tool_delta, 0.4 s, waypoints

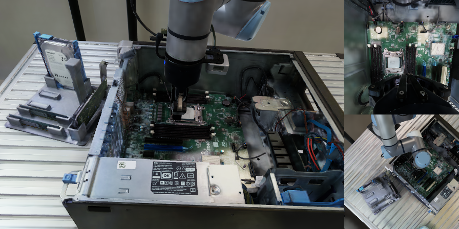R 36 415 410, 0 100 0, -2 0 -100, 0. Camera 473, 4 71 70, 100 -6 0

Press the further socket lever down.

R498498512501501499499
